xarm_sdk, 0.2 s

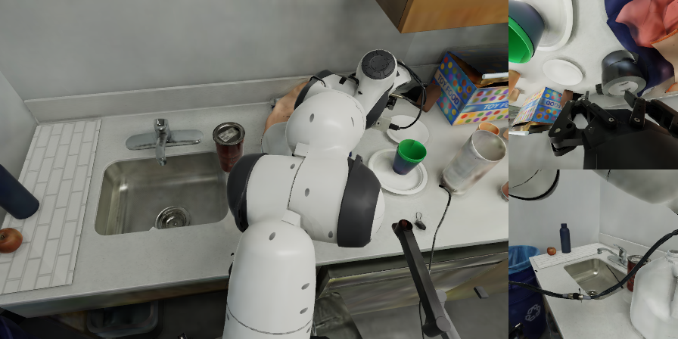R 625 -592 132, 42 -44 -79, 71 70 -1, 81. Camera 15 -5 824, 56 -19 -80, -33 -94 0
arm.set_servo_cartesian([624.9, -591.6, 131.5, -179.6, 37.4, 134.7])
arm.set_gripper_position(788)

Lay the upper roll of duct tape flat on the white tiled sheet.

arm.set_servo_cartesian([639.2, -599.0, 114.5, -180.0, 37.0, 135.0])
arm.set_gripper_position(502)
